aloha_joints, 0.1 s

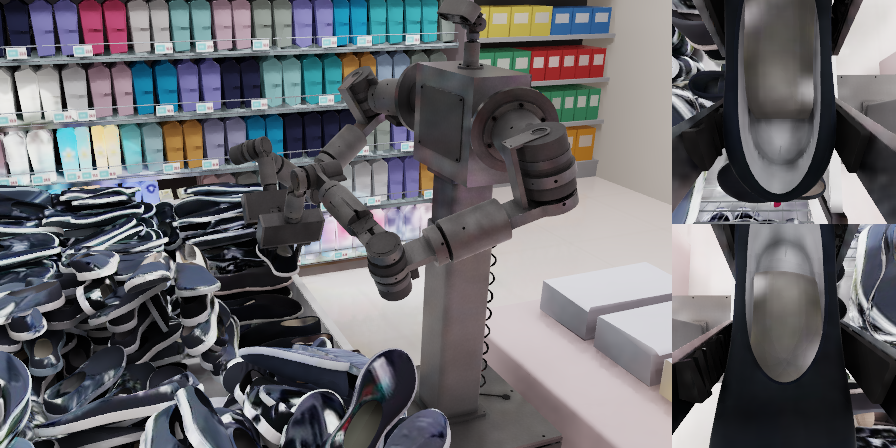R joints 146 -90 -102 -67 31 110 -50, 481 -42 345, 0 47 -88, 100 -1 0, 65. L joints 21 80 -16 -78 -71 76 10, 481 13 340, 0 -48 -88, -100 1 0, 55. Camera 943 1675 1068, -32 -88 -34, -94 34 0
[0.362, 1.394, -0.288, -1.355, -1.236, 1.333, 0.181, 0.58, 2.548, -1.571, -1.785, -1.172, 0.539, 1.917, -0.880, 0.68]

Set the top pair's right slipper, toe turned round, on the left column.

[0.362, 1.393, -0.287, -1.355, -1.235, 1.333, 0.180, 0.16, 2.545, -1.570, -1.786, -1.171, 0.539, 1.913, -0.882, 0.25]
